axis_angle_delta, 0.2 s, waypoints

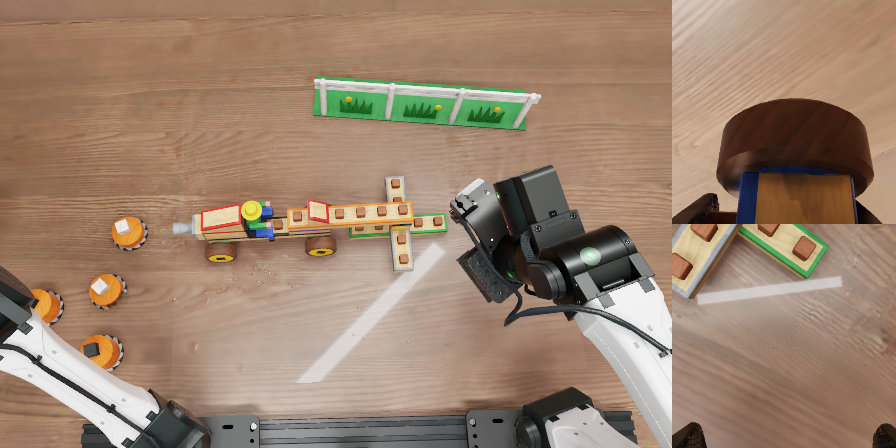R 234 -168 167, 34 12 -93, 59 -80 11, 58. L 385 560 170, 47 -23 -85, 63 77 14, 42. Camera 20 38 903, 33 -1 -94, -2 -100 0

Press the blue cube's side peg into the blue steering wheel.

right position: 0.0 0.0 0.0; gripper: 5.8
left position: -0.2 0.3 -3.5; rotation: -0.77 0.57 0.29 4.8; gripper: 0.0
